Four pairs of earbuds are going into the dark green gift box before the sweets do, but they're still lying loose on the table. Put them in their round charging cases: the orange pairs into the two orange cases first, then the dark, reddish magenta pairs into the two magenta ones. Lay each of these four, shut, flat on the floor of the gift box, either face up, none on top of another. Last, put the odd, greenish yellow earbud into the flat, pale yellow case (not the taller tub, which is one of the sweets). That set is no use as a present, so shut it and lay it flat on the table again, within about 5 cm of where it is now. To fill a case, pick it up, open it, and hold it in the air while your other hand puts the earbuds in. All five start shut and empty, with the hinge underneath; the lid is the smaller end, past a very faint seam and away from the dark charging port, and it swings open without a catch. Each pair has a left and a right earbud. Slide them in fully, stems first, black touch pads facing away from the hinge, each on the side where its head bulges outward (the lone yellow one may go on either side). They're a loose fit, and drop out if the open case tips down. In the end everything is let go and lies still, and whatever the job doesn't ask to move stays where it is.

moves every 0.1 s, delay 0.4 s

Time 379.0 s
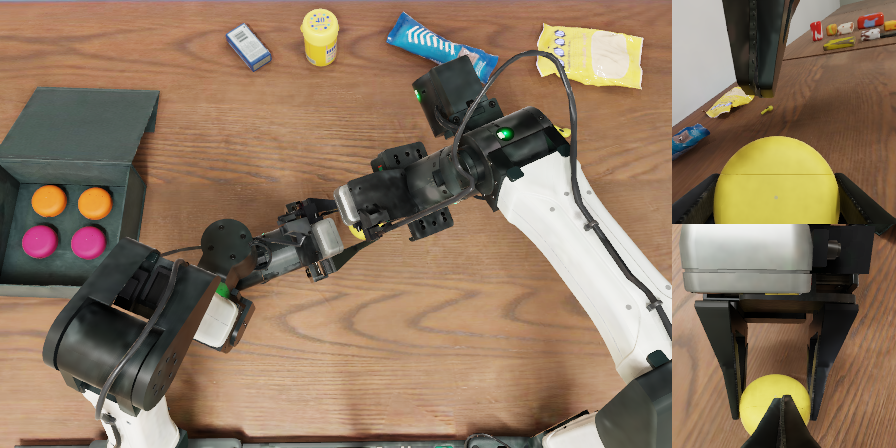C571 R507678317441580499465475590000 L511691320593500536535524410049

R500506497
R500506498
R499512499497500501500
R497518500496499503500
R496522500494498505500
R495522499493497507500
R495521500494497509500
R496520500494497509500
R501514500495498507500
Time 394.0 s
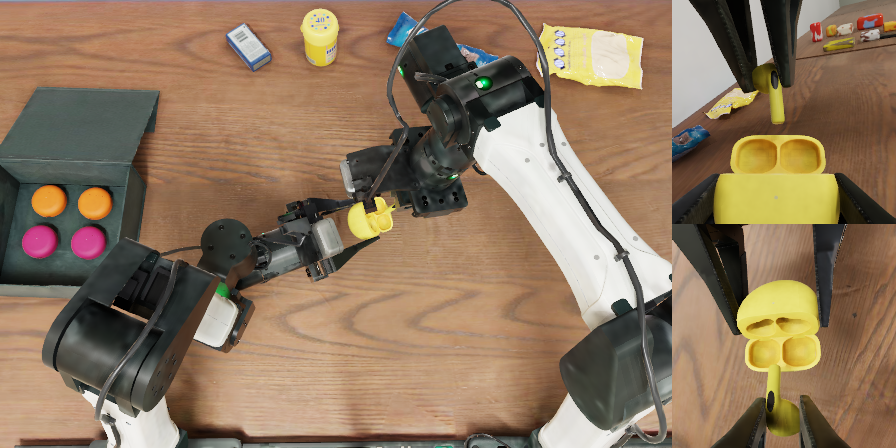C571 R518682323472596497477497597016 L511691320593500536535525410049

R499496502
R499496502
R499496502
R499496502
R499496502
R499496502
R499496502
R499496502
R499496502
R499496502
R499496502
R499496501
R499496501
R499496501
R499496501
R499496501
R499496501
R498497501
R498497501
R497499501
R495501501501501501500
R494503500
R494506498
R493509495498501500500
R494511494
R496510494
R498508494
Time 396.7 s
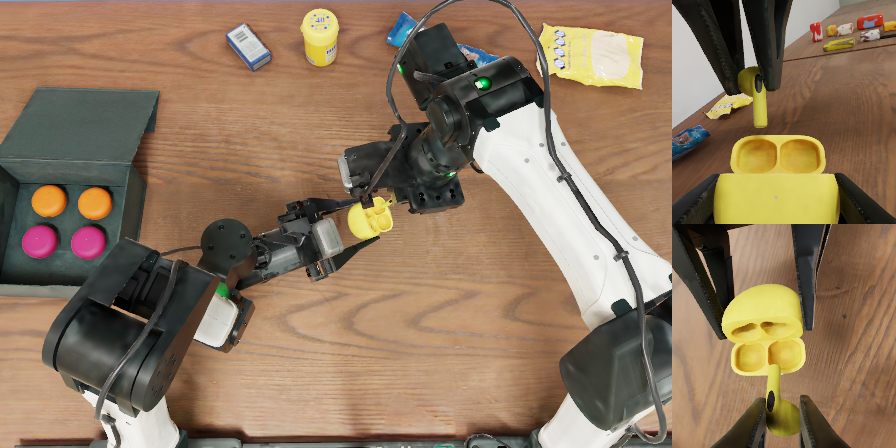C571 R516682325471596499478494597016 L511691320593500536535525410049

R499507495
R500507495
R500507495
R499507495
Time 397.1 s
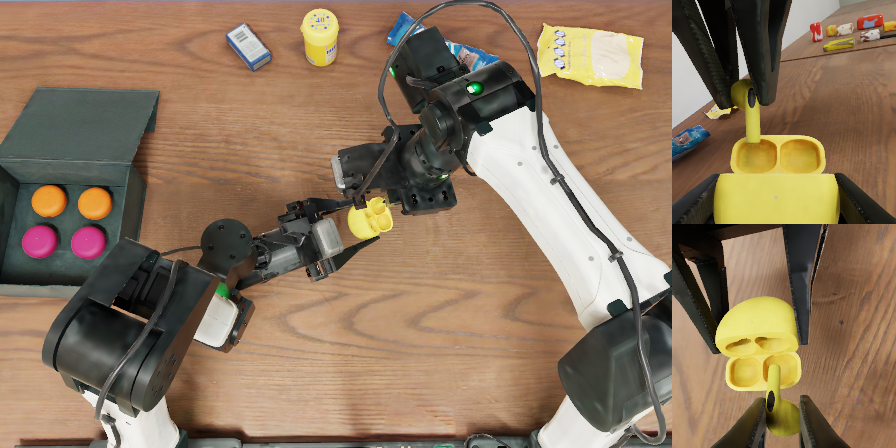C571 R515683325470595500479493598016 L511691320593500536535525410049

R499507495
R500507495
R500507495
R499507495
R500507495
R500507495
R500507495
R499507495
R499507495
R499506495
R500506496
R500506496
R500505497
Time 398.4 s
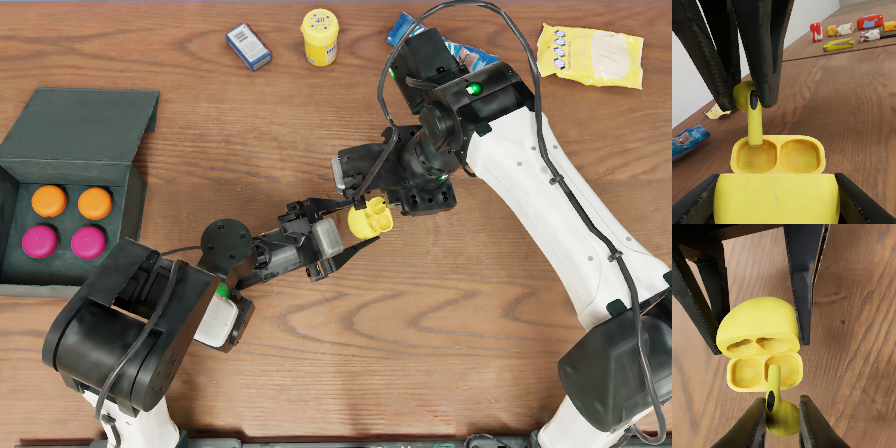C571 R515683324470596500480494598016 L511691320593500536535525410049

R499505497
R499505497
R499505497
R499505497
R499505497
R499505497
R500504497
R500503498
R500502499
R498503498
